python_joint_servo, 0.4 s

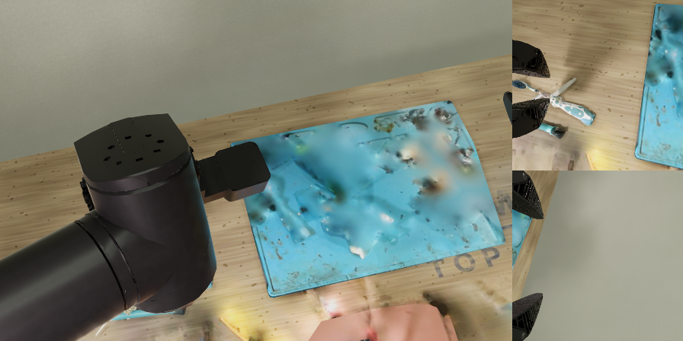R joints -4 -7 -30 -148 10 69 56, 483 -343 260, 94 24 -24, 25 -97 1, 92. L joints -86 23 -97 -93 17 73 -52, 532 87 44, 19 2 -98, -98 -1 -19, 27. Camera 162 94 761, 52 -20 -83, -37 -93 0
right.servo_j([-0.074, -0.116, -0.528, -2.583, 0.178, 1.212, 0.971])
right.gripper.move(0.092)
left.servo_j([-1.503, 0.400, -1.686, -1.629, 0.290, 1.266, -0.910])
left.gripper.move(0.027)

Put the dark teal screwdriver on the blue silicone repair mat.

left.servo_j([-1.617, 0.363, -1.858, -1.649, 0.301, 1.159, -1.056])
left.gripper.move(0.026)
